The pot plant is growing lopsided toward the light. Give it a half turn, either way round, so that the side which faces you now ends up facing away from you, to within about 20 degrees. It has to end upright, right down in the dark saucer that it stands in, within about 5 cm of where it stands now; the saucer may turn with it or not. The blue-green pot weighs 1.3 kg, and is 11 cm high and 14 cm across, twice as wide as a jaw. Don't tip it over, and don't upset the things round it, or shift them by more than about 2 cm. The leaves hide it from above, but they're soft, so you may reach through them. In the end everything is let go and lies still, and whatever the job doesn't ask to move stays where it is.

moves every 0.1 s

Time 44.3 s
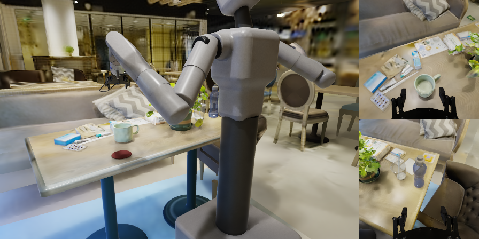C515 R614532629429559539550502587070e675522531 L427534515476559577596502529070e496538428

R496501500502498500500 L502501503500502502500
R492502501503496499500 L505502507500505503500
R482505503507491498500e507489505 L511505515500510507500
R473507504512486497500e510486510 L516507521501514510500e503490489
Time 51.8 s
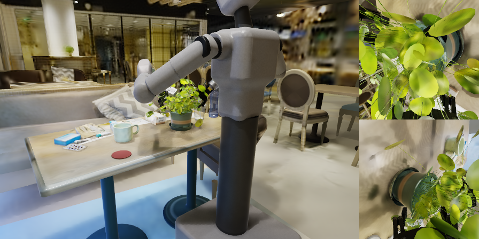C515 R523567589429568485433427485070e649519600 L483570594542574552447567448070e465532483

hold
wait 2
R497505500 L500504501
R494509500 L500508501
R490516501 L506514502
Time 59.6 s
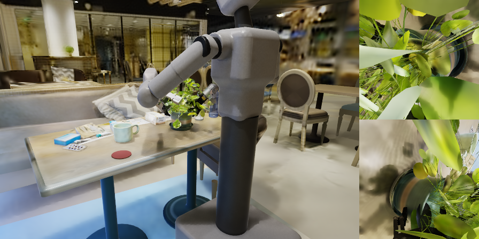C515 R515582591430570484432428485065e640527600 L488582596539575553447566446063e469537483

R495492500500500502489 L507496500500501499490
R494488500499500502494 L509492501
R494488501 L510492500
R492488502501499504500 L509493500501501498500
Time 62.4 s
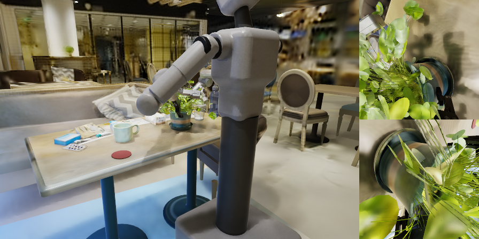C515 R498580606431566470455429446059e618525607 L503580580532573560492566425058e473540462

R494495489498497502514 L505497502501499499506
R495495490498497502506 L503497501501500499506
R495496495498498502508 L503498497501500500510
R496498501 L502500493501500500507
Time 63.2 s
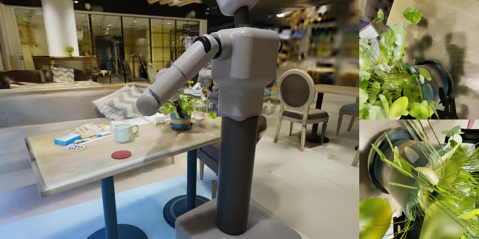C515 R496580605431564467458427446069e616525607 L505579579532572562493567426068e473540460

hold
hold
hold
hold
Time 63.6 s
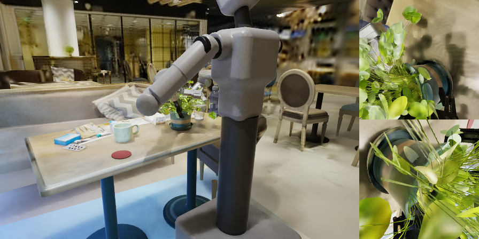C515 R496579605431564467458427446069e617525607 L505579578532572562493567426068e473539459

hold
R503495502 L497498498
R507490504499502500500 L494496496
R515478510497504500500 L486490490
R521470514495506500500 L480485485
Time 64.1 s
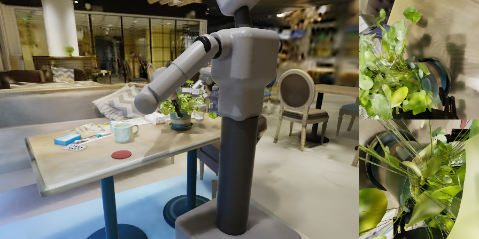C515 R498575606430562466458425450069e619524608 L503577576533571562493567426068e472537457

R529462520495508500500 L472481481
R533458522494509500500 L470479478
R535457523494509499500 L467479478
R536457523494509499500 L466480478
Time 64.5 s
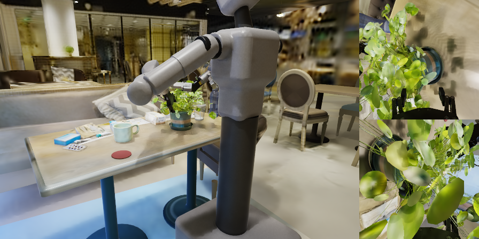C515 R510558612426559467453420463069e633517609 L492569568533571562493567426068e468528449

R535459521495509500500 L466483481
R534465519495509500500 L466487483
R530473514495508499500 L471492487
R526479512496507499500 L475495490e500491492
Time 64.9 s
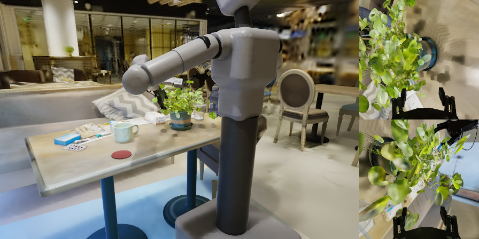C515 R523542619421555471450416478069e646507607 L479562561533572562492567426068e466517442

R518487507498504499500 L483498494e501498496
R512493505499503499500 L489499496
R506498502 L495500498
R503500501 L497501499
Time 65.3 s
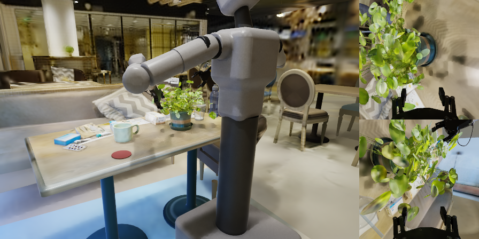C515 R527539621421554473449416482069e650504606 L476562560532572562493567426068e466517441

R502501500
hold
hold
hold
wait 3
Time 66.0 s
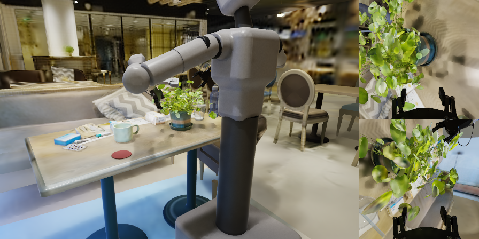C515 R527539621421555473448416482069e651504606 L475562560532572562493567426068e466517441

hold
hold
hold
hold
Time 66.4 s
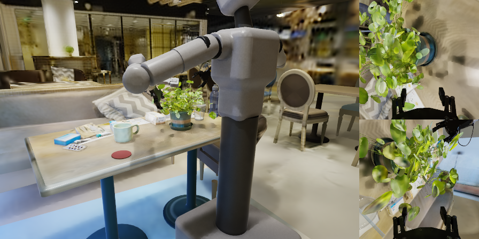C515 R527539621421555473448416482069e651504606 L475562560532572562493567426068e466517441

hold
hold
hold
hold
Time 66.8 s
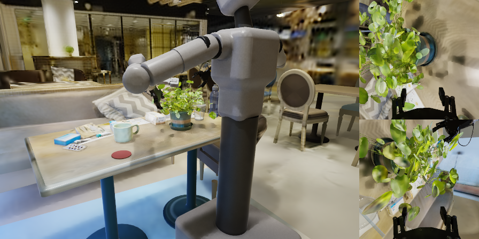C515 R527539621421555473448416482069e651504606 L475562560532572562493567426068e466517441

hold
hold
hold
hold
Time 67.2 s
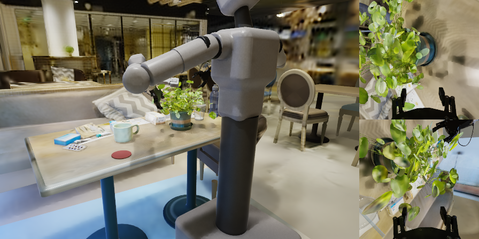C515 R527539621421555473448416482069e651504606 L475562560532572562493567426068e466517441

done
